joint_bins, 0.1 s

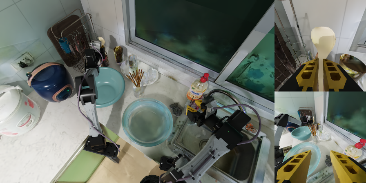R joints -36 59 70 -73 -73 -60, 231 -203 345, 68 69 -26, 71 -70 -1, 45. L joints 22 135 97 34 21 3, 639 429 190, 100 3 -6, 2 -100 -4, 7. Camera -118 -31 981, 49 13 -86, 24 -97 -1

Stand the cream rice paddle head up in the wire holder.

128 128 128 128 128 128 123 128 129 128 128 128 128 0
